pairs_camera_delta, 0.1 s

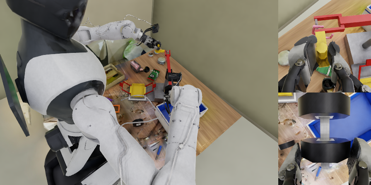R 181 30 768, 3 4 100, 100 5 -3, 79. L 141 -327 1018, 87 42 27, -18 77 -61, 16. Camera 919, 0 -58 -81

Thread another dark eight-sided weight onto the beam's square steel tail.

R: position x=+1 y=-5 z=+5 rotation rx=+0.0 ry=+0.0 rz=-0.1 grip=-40 | L: position x=-2 y=+0 z=+4 rotation rx=+0.1 ry=-0.7 rz=+0.1 grip=-5
